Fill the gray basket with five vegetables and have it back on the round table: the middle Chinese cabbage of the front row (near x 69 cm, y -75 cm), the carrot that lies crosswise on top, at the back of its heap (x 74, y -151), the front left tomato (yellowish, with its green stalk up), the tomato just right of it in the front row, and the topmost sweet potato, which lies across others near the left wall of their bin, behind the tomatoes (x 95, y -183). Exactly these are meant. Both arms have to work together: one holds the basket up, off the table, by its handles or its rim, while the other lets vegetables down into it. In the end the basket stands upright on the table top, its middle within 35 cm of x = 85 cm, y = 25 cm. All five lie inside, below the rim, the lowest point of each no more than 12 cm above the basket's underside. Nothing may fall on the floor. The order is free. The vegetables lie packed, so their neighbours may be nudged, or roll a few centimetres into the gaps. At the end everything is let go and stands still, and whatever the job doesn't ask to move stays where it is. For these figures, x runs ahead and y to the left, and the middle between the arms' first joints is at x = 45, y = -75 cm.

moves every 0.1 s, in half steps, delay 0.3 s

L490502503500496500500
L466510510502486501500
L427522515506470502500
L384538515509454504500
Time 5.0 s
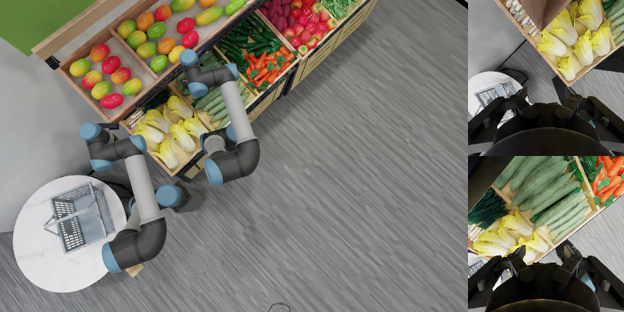C579 R452813402502600499600498504085 L357811322500600501600500505085

L343552503510442506500
L311566481510432506500
L289580450512424507500
L276592413511420509500
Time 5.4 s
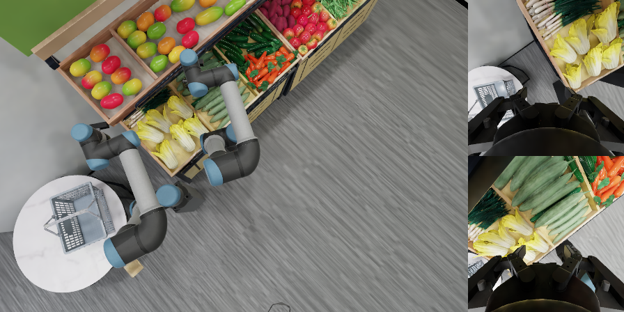C579 R452812402502600499600498504085 L338817324497600506596501529085

L279602375511420509500
L295606342509422510500
L321608320511426511500
L355602317509432510500
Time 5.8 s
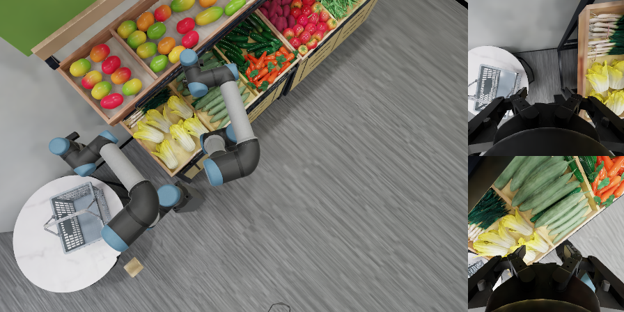C579 R452812402502600499600498504085 L299832311488599509571502571085

L391590328508444507500
L428572360504456506500
L460546408503474503500
L484522459500488500500
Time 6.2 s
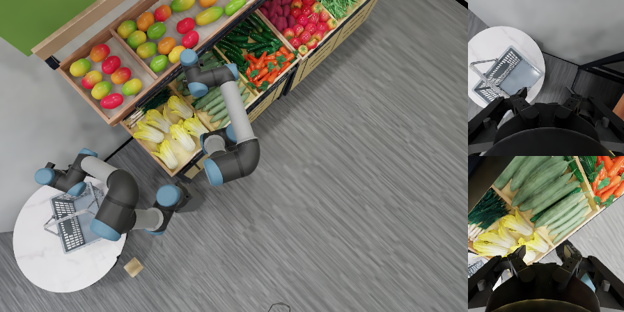C579 R452812402502600499600498504085 L270850280477597508534500594085

L499508487
L502504496
L501506498
L503506499
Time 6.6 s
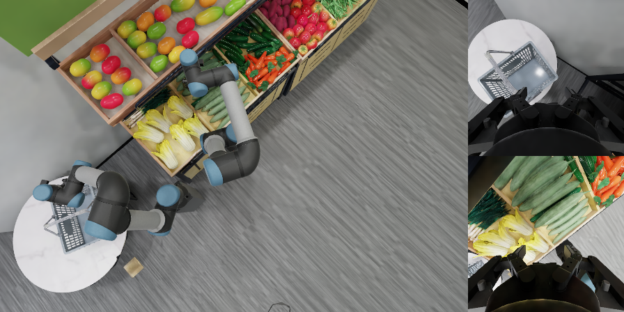C579 R452812402502600499600498504085 L265855268475597506524500597085

L503504499
hold
hold
hold
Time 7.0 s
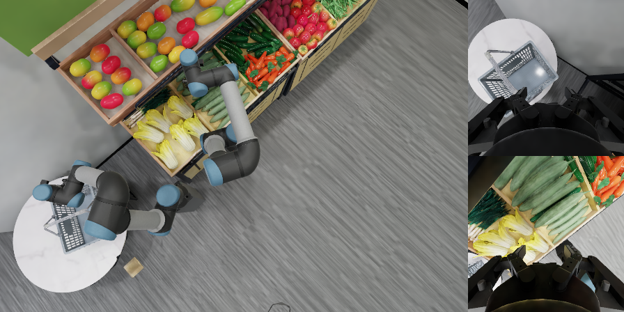C579 R452812402502600499600498504085 L265856268475597506524500597085

L495500485500492500500
L483496447500470500500
L468492398500444500500
L460486360500424500500
L463484347500420500500
L473484359500428500500
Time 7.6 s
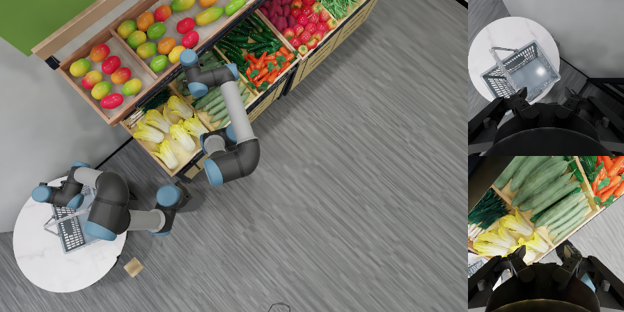C579 R452812402502600499600498504085 L263855263475597503513500599085

L486490401500450500500
L494496452500476500500
L498500488500492500500
hold
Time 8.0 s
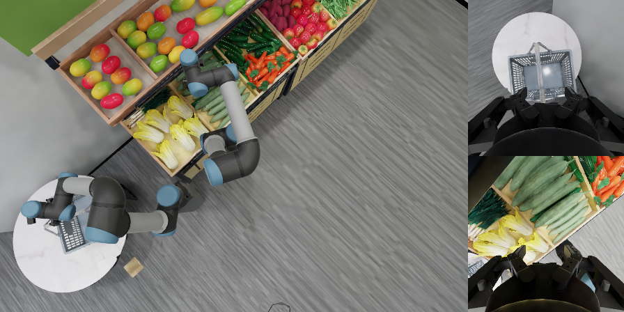C579 R452812402502600499600498504085 L258853238476597492468500595085

hold
hold
hold
L484540496
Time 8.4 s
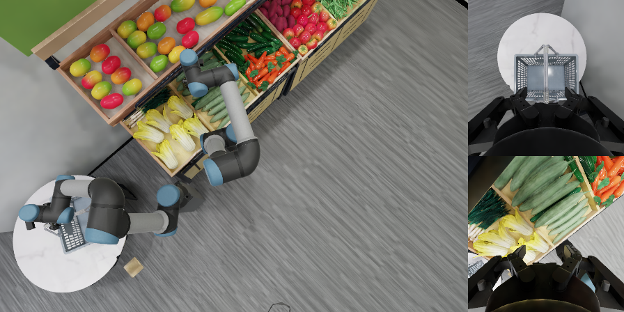C579 R452812402502600499600498504085 L257852234476597490461500592085

L454632485
L439716475
L452706476
L480612485
L495530496
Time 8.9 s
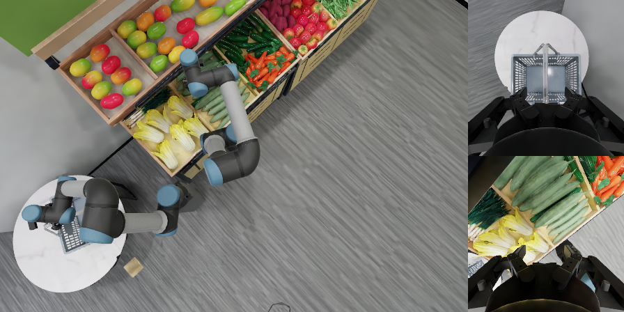C579 R452812402502600499600498504085 L252866233477597490461500592085

hold
hold
hold
L498498499499500502460
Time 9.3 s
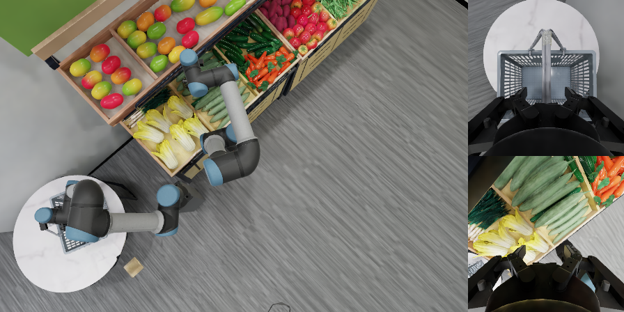C579 R452812402502600499600498504085 L248886230477597490461500592085

L498498499499500502460
L500498500500500500460
L502498501500500500460
L500498500500500500460
L498498499500500500460
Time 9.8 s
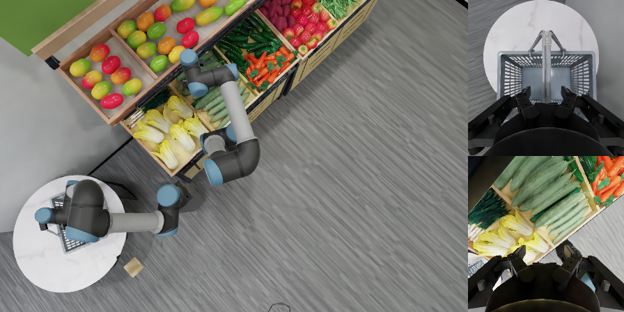C579 R452812402502600499600498504085 L248886230476597490461500592053

L500498500500500500467
L500500500500500500482
L500488500500500500483
L500476500500500500483
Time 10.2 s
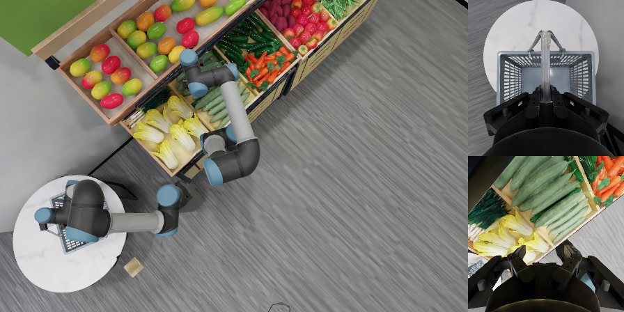C579 R452812402502600499600498504085 L248886230476597490461500592017

L500474500
L497484501
L497494501
L497496501
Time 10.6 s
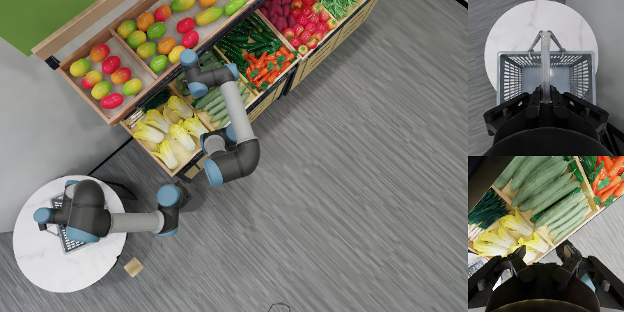C579 R452812402502600499600498504085 L248884230477597490461500592017

L497496501
L497496501
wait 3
L511488500
L540458501
L584422502500498500490
L629396501
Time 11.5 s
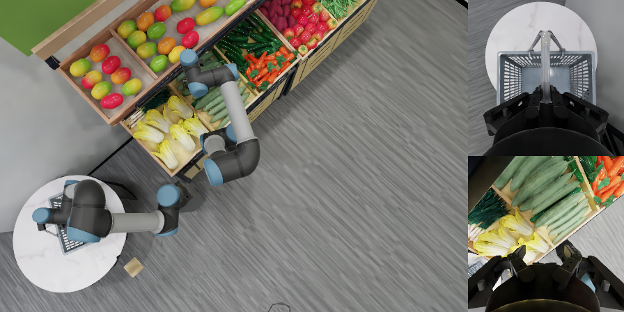C579 R452812402502600499600498504085 L248882230476597490461500592017

L662392500500494500490
L685402498
L687424497500494500490
L673448495501496498490
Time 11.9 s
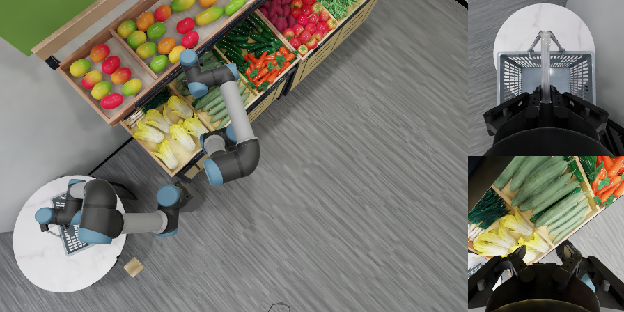C579 R452812402502600499600498504085 L264868230476597490460500592017

L640470495
L592488497500498500490
L544498499
L513504501
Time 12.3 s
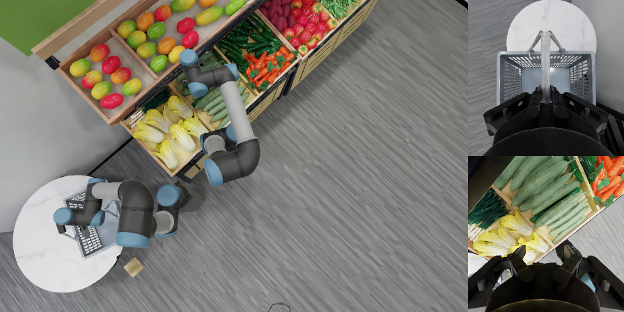C579 R452812402502600499600498504085 L296854230477597489457500590017

L502504501
L502504501
L502504501
L502504501
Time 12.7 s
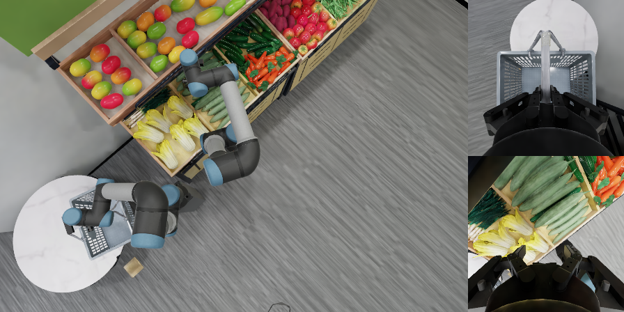C579 R452813402502600499600498504085 L304853229476596489456500590017

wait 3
R495504491502496501500
R484518465504488500500
R469538427508474501500
R461558391512462503500
R460574367517452505500
R468586351519446508500
R483594346520444508500
R498598352517444511500
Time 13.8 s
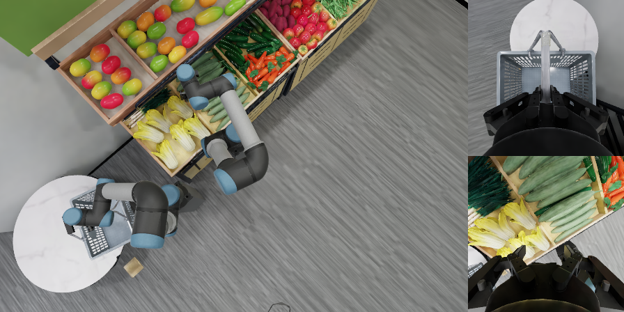C579 R447820388501600504598498521085 L305853229476597489456500590017

R510594370515448511500
R516584392513454512500
R516564418510464508500
R512540449506478507500
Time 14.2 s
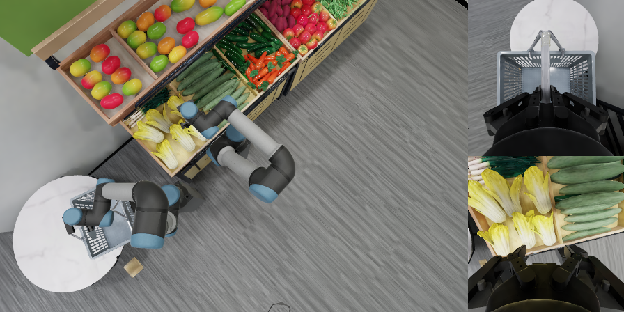C579 R445840358490598515583499556085 L305853229476597489456500590017

R505516478503490503500
R502504496
hold
hold
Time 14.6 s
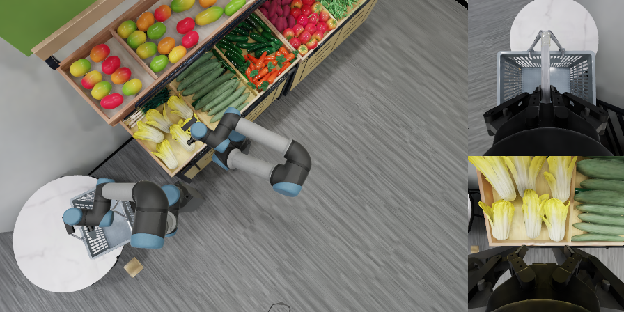C579 R447849347484597517572500569085 L305853229476597489456500590017

hold
hold
R493502501
R480510502498504499500
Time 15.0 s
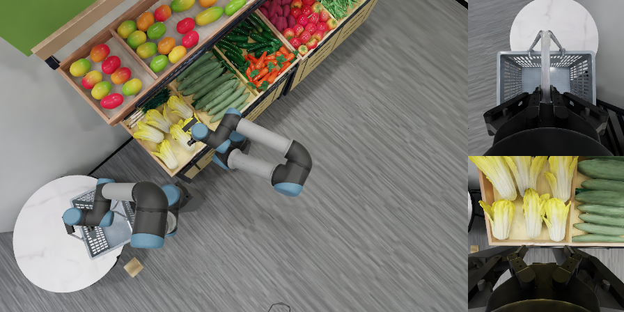C579 R447849347483597517572500569085 L305853229476597489456500590017

R459526505498508499500
R445544503496514498500
R435562499497516497500
R437574491497516497500
R443580485499514497500
